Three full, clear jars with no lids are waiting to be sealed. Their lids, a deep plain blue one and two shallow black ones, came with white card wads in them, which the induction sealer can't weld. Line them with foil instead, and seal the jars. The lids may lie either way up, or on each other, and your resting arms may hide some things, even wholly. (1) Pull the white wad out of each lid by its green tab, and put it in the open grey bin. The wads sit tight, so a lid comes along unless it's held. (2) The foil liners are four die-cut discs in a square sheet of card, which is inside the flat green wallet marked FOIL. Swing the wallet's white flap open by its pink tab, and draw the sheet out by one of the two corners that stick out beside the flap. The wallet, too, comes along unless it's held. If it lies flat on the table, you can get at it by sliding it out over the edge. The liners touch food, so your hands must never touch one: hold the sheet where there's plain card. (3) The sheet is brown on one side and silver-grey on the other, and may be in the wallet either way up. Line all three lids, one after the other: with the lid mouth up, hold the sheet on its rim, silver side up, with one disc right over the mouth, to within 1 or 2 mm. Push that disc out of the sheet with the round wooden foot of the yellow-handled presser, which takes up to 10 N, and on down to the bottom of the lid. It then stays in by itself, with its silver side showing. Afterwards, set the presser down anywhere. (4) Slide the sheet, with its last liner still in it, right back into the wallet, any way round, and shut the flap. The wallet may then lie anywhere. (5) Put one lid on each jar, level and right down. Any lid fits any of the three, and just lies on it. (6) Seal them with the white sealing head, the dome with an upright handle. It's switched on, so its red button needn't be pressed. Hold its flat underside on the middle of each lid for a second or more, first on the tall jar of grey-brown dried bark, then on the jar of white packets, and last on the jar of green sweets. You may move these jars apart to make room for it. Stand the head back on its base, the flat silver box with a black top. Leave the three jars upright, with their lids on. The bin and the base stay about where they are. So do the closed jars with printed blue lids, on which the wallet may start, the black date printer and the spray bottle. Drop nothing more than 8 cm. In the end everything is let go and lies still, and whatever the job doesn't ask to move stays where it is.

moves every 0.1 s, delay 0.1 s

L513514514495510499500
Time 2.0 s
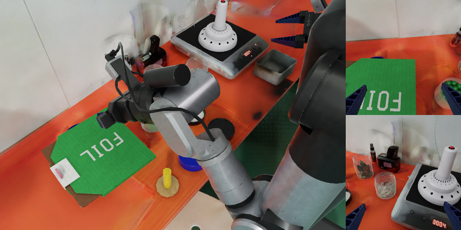C550 R582634450409526534534496594104e689574392 L463635370440557557570502572103e542632298

L525527527490520497500
L535533528488523496500e475492483
L539531522489521496500e476491481
L544530517489521497500
L546529515489521497500
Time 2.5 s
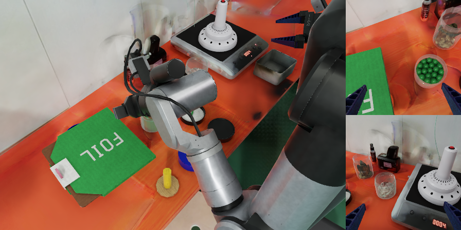C550 R582634450409526534534496594104e689574392 L478648381463569562589507545103e536630293

L547528511490520497500
L548527509490519497500
L549526506490518497500
L550525505491518497500e492497500
L550524502491518497500e493497499
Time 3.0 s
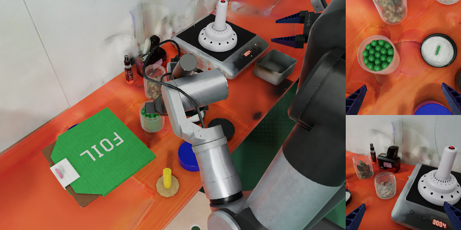C550 R582634450409526534534496594104e689574392 L505663386491582556600506507103e534629294

L550523500491517498500
L552522498492516498500
L553521497493515498500
L552519494493514498500
L553519492493514497500e498500504
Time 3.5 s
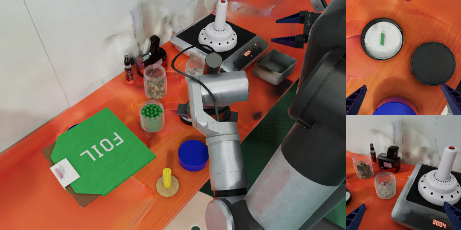C550 R582634450409526534534496594104e689574392 L528673385506589546598503481103e534630295

L532511495496508498500e495498502
L509504498499503500500
hold
hold
hold
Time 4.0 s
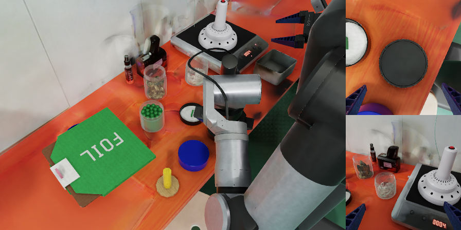C550 R582634450409526534534496594104e689574392 L539677384512590541596500472103e534630296

hold
L502514506
L503528512
L505535514
L506535514
L505524509
L503513505e493498505
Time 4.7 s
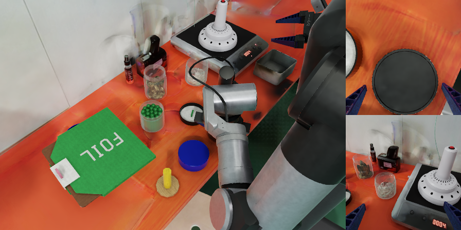C550 R582634450409526534534496594104e689574392 L540690389512590541596500472103e536631298

L501505503500500500470e492498503
L499502500499500500470
L500500500499500500482
L500500500500500500485
L500501500500500500485
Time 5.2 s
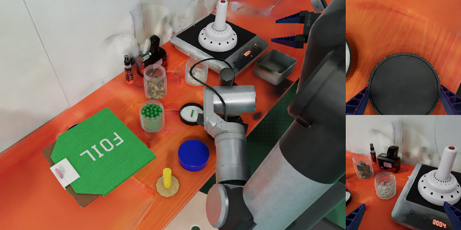C550 R582634450409526534534496594104e688576392 L541692391512591540596500472090e534630299

L500500500500500500485
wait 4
R486508517494511502460 L497481502503497496490
R472516533487522503460 L495462504505494491490
R461514534483527506460 L487460510512489483490
R459513532481527507472 L482468514517485476490
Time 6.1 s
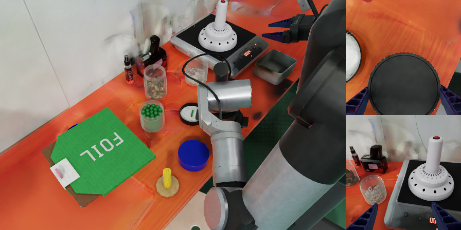C550 R576640460419530550554508584066e684587393 L541683392520586547597491477090e534630297

R456510523476525509484 L476475511518481475490
R456508515474524510495 L477476511519480476490
R457504506471520511500 L479477510518479476490
R458503501469516512500 L478477510517479475490
R460500498469511515500 L478474512515480473490
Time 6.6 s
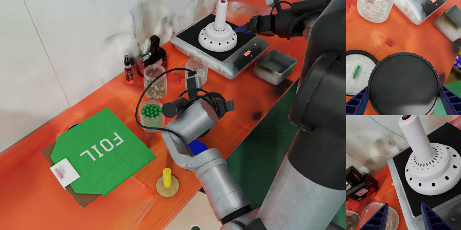C550 R557647468439549562578548539045e659620397 L531668399531552579588452497090e539630287

R461500493469509518500 L476473512512480472490
R466500488471506521500 L475469514509482469490
R465499483472502524500e496500507 L474468514507485467490e494501507
R470499478470497521500e506494521 L473466516505490466490e480498510
R472498474469491516500 L473466516504494466490
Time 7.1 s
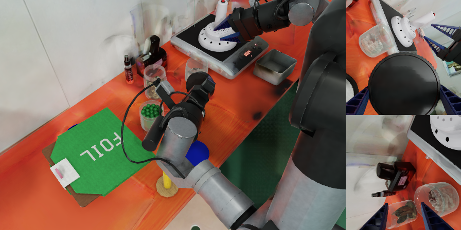C550 R537647460424553537555583494045e645627405 L520652406524520595547412507090e544631290

R474494471470485513500 L473465516507494466490
R476493468471481511500 L473465516509492466490
R481491464474477508500 L484481510505495480490e493499506
R483490458476473506500 L493494504501498495490e491497496
R483489455478471506500
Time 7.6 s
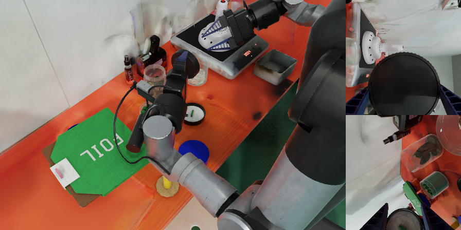C550 R525642440411542481546582466045e641623421 L509638412519499598500400499090e538631296

R483488454478471506500
R489493474487483503500
R495499494496496501500 Le496498496
Le496498496
hold
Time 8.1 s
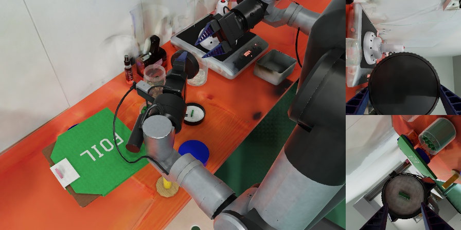C550 R520638426420528447552577463045e627622430 L509638412519500598500400500090e536630295

hold
hold
hold
R494500490506497510484
R487499480512495519484
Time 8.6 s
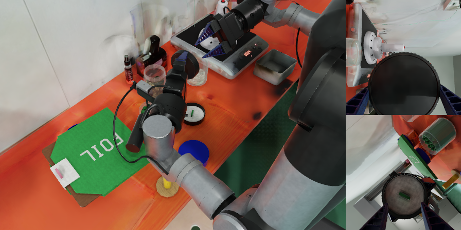C550 R519638426420526447549579465042e626623428 L509638412519500598500400500090e536630295

R484500475512495522490
R485500476512495522500
R485501478506497512500
R485500480501499503500
R489499485
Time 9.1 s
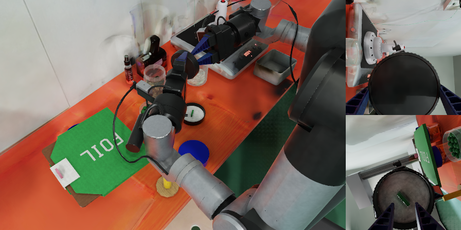C550 R512638414418511444524595482029e620627421 L509638412519500598500400500090e536630295

R493498489e501499502
R496499495500500500471e503498504
R499501497501499500471
R500501499501500500484
R500500499500500500491
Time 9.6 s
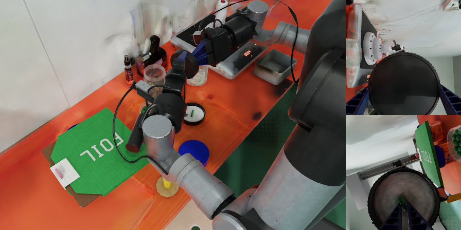C550 R509638411418510444524596483010e620627420 L509638412519500598500400500090e536630295

R500500499500500500491
R500500499500499500491
hold
hold
hold
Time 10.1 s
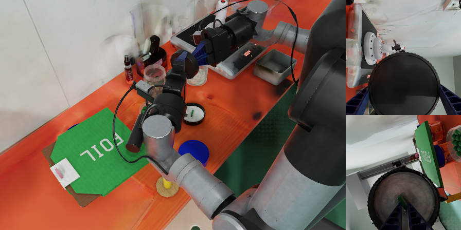C550 R509638411418510444524596483010e620627421 L509638412519500598500400500090e536630295

hold
R506500508
R512500516
R515500522
R515501523500501499494 L498500500
R528507525505505491495
R541516527511508483500
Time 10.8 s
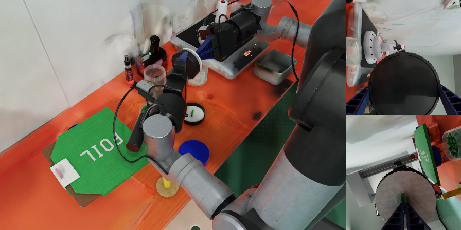C550 R516639419418513444526595484005e624625424 L510638412520500598500400500090e536630295

R548518526514509480500
R547516524514509480496
R548516524514509480496
R548516525514508480496
R548516525514508480496
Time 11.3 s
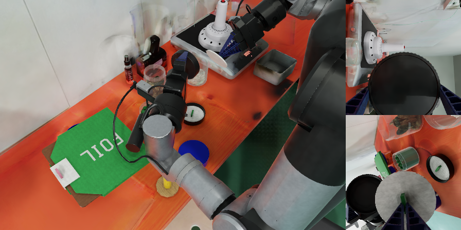C550 R539648432423553465558582497005e648616428 L509638412520500598500400500090e536630295

R548516525514509480496
R548516524513508480496
R548516525513508480496
R548516526514509480496e520473508
R548516524513508479496e516475508
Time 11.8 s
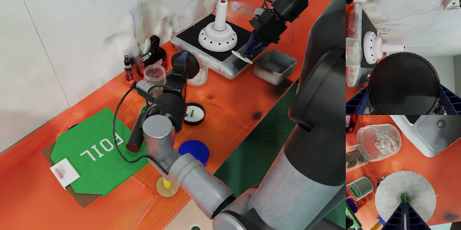C550 R566658447448585496585552502005e662603431 L509638412519500598500400500090e536630295

R549516523513508479496
R548516524513508479496
R548516523512508479496
R548516524513508480496
R547515524513508480496
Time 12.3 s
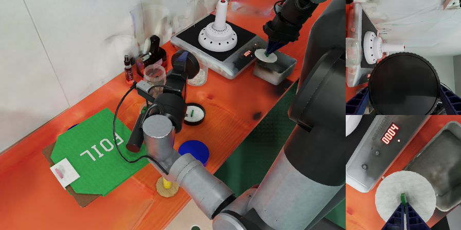C550 R591666460484596524598517496005e665597434 L509638412519500598500400500090e536630295

R548515522512508479496
R527525514507505488496
R508536504502502497496
R501541499e495514494
R502541499e494514494
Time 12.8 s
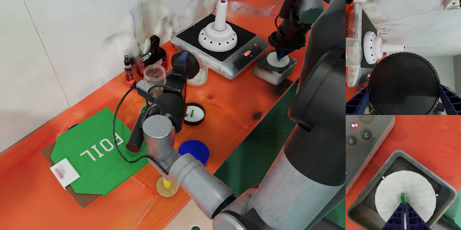C550 R603680466503594535599501489005e663599435 L509638412519500598500400500090e536630295

R502524500500500499518
R502508500499500499518
R499500503500500500514
R500500502
hold
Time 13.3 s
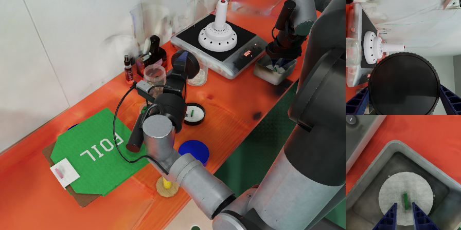C550 R603687465504594534599500490022e662602433 L509638412519500598500400500090e536630295

R501499502
hold
hold
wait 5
R498477499500500501540
R495454498499500502540
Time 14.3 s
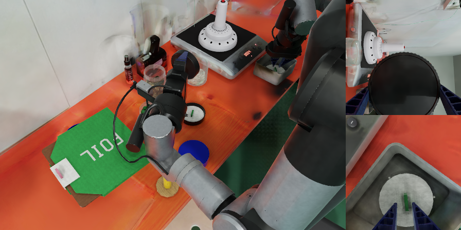C550 R603685466504594534599500489028e662601434 L509638412519500598500400500090e536630295

R475454492493498509540
R459467483487496516540
R451475481485496519538
R450477480485497519522
R449478480484497519508
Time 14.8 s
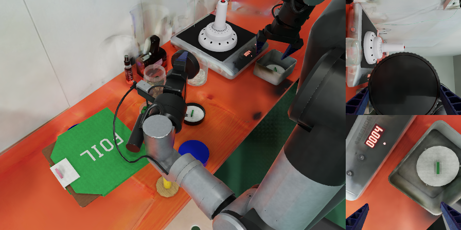C550 R587668457481597514598520492099e663596437 L509638412519500598500400500090e536630295

R449478480484497520500
R449479481484497520500
R449479479483497520500
R448479479483497519500
R449479479483497519500
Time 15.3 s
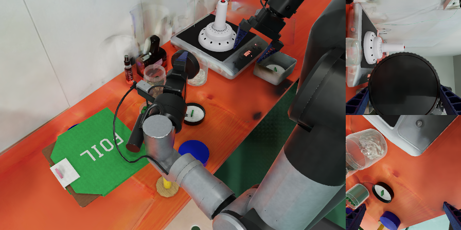C550 R561656445449584483586550488103e656603437 L509638412519500598500400500090e536630295

R449479478483497519500
R449479478482497519500
R449479478482497519500
R450479478483497519500
R449479477483496519500
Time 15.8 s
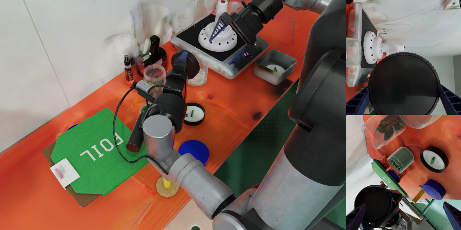C550 R535645433427552457566571474103e641615434 L509638412519500598500400500090e536630295

R449478477482496519500
R470488487489498511500
R491498496496499503500
hold
hold
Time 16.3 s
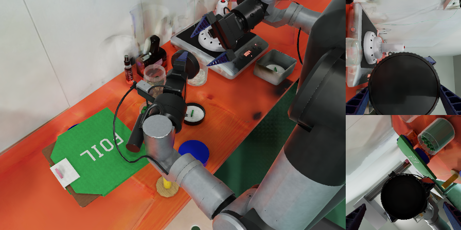C550 R520639426420528446552577462103e627621430 L509638412519500598500400500090e536630295

R499499499
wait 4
R493499490
R486499480
R482499474
R482500475
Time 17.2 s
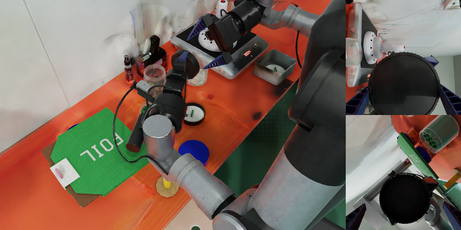C550 R516639421420527446552576462103e626623429 L509638412519500598500400500090e536630295

R482499475
R483498474
R487498481
R492499488
R496500496501501500471
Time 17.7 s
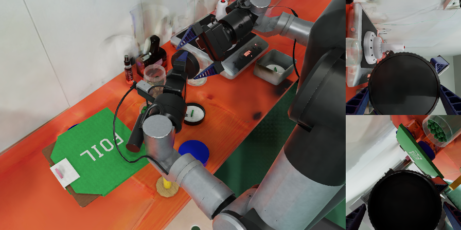C550 R508639410420527446552577462103e622625425 L509638412519500598500400500090e536630295

R499500498501500500471
R500500499500500500482
R500500500500500500483
R500500500500500500483
R500500500500500500483
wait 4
L500500500500500500515
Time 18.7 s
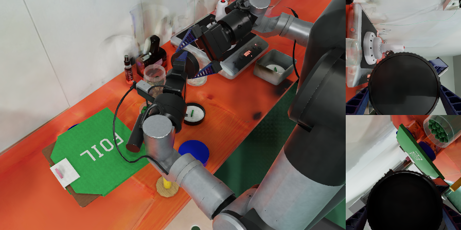C550 R508638410420528446552577462092e622625424 L509638412519500598500400500090e536630295

L500500500500500500515
L500500500500500500512
hold
hold
hold
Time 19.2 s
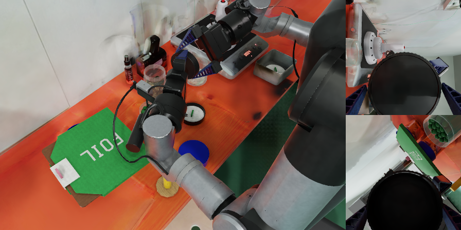C550 R508638410420528446552577462092e622625425 L509638412519500598500400500103e535630293

hold
L489499486
L479499472
R514513506512496496490 L486502477497501516500
R527525513523492493490 L504503491494504531500
R531533512531489491490 L513505498494506536500
R530537506535487490490 L513512497494505536500
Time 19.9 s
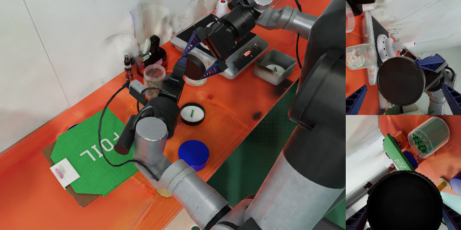C550 R515646413426545449559579484092e625622429 L506639405521511597528404505103e533628288

R530537503536486489490 L513520496493505536500
R530537503536486489490 L514523497493505536500
R530536503536486490490 L514528498493506535500
R531536503536485490490 L514532497494506535500
R531536502535485489490 L513538497494505535500e521505495
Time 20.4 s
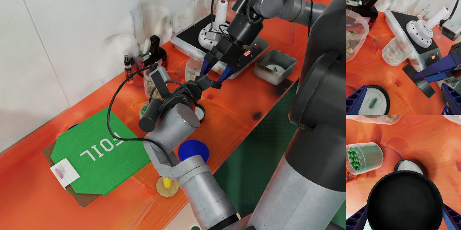C550 R532668418451585483569550552091e628617437 L512654403512539591585449511103e535626282

R530536502535486489490 L514543497493505535500e528508498
R530537501535486489490 L515546498494505532500
R530537499534486489490 L514549498494505530500
R518532497519492493490 L510532498496503516500
R507528495505497497490 L506510500
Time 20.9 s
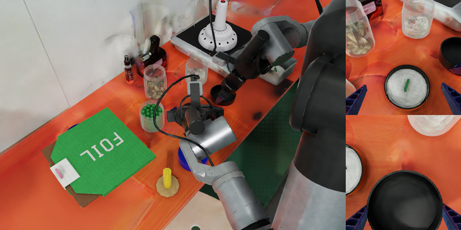C550 R546686420465590525559500581091e625619434 L518676401495551586600500506103e545629281

R501519501 L499498501
R502514499
R501507500500500500514
R501503499499500500513
R501501499500500500511
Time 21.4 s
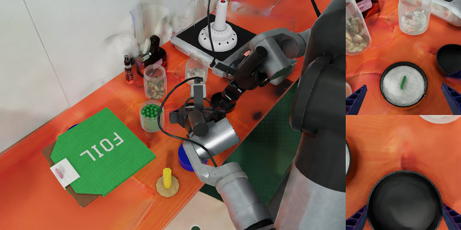C550 R545692421465590525559500581097e625621432 L518676402495550586600500506103e547629281

hold
hold
hold
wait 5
R500477500 L499514508
R500454500 L499528516
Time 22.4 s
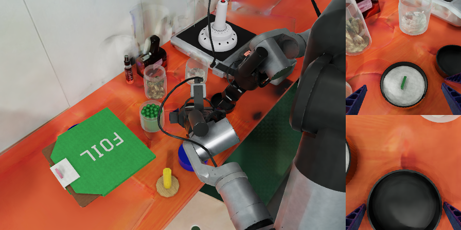C550 R547690420467591526559499581103e625618435 L517677403494550586600501506103e546630283

R496449513497486499500 L501536519
R497457525494473496500 L501536519
R497459539496470499500 L501526513
R495458536496470504500 L502515507
R498459536499472509500 L501506504500500499471
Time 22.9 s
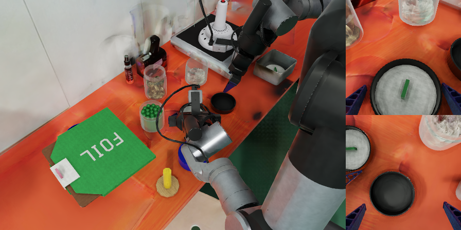C550 R547670429464593504524505597103e629604448 L517690410494550586600501506103e542631291

R498459537501474513500 L502502502500500499471
R501462535503475516500 L501500501500500500482
R500462537506476519500 L502500500500500500483e495499499
R502478523504488511500 L502501500500500499483e495499499
R502494511502499502500 L501501500500500500483
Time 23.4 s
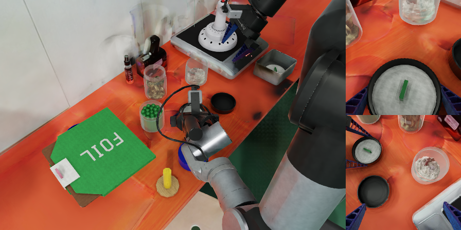C550 R546650446444582486476499597103e646581455 L517691410495550586600500506092e541631291

L500501500
hold
R499498500
R499498500
hold
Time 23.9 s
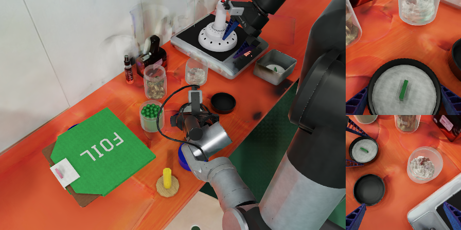C550 R547650446444582487476500597103e647580455 L517691410494550586600500507092e542631291

hold
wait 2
R495501491494514494460 L503482502502501500490
R490503481489527487460 L506463504503501500490
R485502473488530486460 L514456513510503500490
R485502475489530485466 L523460520516504500490
